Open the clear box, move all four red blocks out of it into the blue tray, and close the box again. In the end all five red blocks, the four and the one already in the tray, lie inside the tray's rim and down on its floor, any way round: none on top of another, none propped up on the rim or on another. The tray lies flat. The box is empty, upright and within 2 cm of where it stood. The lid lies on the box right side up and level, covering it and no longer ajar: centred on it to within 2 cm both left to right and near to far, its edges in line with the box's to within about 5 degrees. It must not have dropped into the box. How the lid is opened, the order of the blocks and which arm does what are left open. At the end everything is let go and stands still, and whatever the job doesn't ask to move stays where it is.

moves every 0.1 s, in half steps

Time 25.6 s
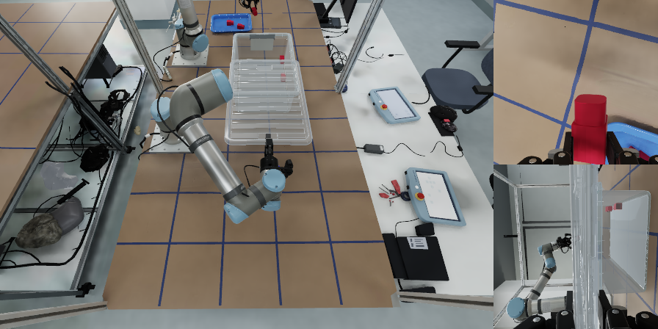C561 R526693397501500600500600500023 L514703685527594519408531475033

L413582687
L413586685
L411588683
L411590683
L411590683
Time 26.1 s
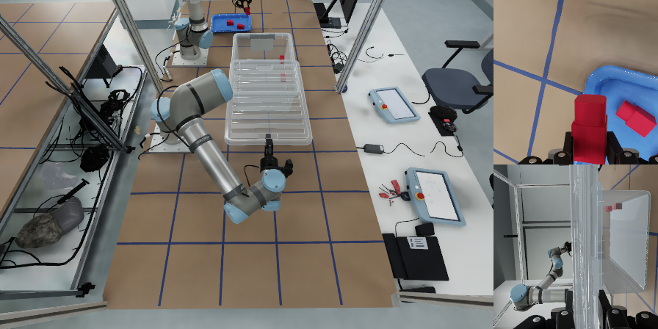C561 R526693397501500600500600500023 L501716713527594519408531475033

L417594671
L425598661
L440600629
L454604599
L469600565
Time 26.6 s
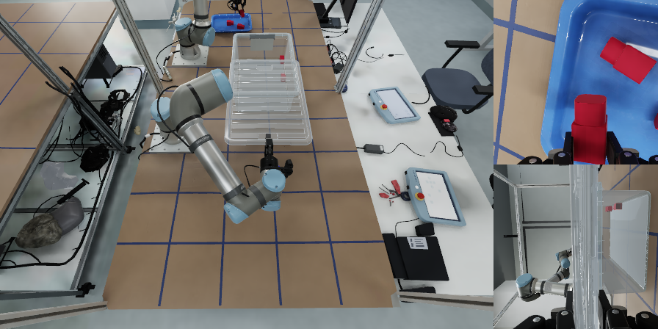C561 R526693397501500600500600500023 L491731734527594519408531475033

L481594540
L490584522
L494576510
L498554504
L498536502
